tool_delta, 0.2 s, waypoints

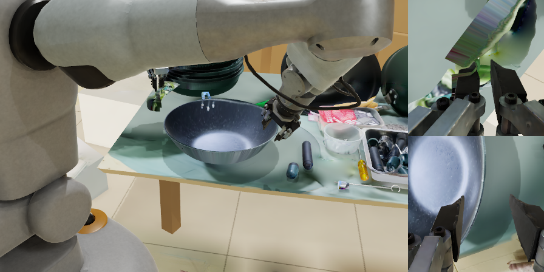R 171 537 952, -13 81 57, 65 50 -57, 38. L -142 575 1278, -2 100 9, -96 1 -28, 10. Camera 674, 0 50 87, 100 -1 0

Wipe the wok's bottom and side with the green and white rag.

R500500500500500500501 L502504527500500500490
